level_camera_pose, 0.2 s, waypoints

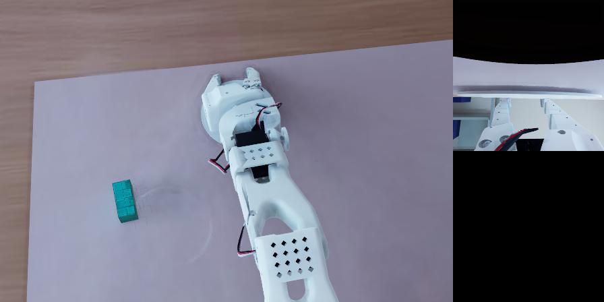R 6 637 387, -16 54 82, -98 2 -20, 32. Camera 647, 0 91 42, 100 0 0
R502659347484554582402502480032

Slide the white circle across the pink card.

R502659339487577562402500480038
